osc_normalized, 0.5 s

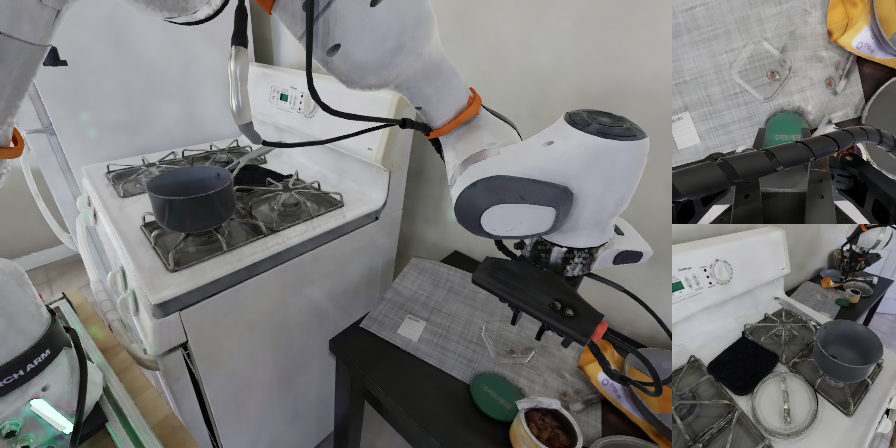R 556 -472 -5, 23 -4 -97, -16 -99 0, 36. Camera 65 -474 404, 65 55 -52, 66 -75 2

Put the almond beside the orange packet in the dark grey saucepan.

[0.160, -0.376, -0.351, -0.002, -0.017, 0.002, 0.21]
